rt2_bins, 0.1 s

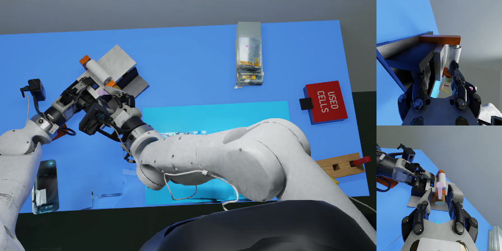R 528 176 149, 86 47 -21, 51 -73 46, 35. L 592 237 73, 66 -72 -22, 13 -18 97, 44. Camera 191 26 1005, 25 -5 -97, -19 -98 0

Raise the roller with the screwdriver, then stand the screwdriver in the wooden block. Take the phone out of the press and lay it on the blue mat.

0 128 128 128 128 128 128 190 129 127 128 128 128 128 172
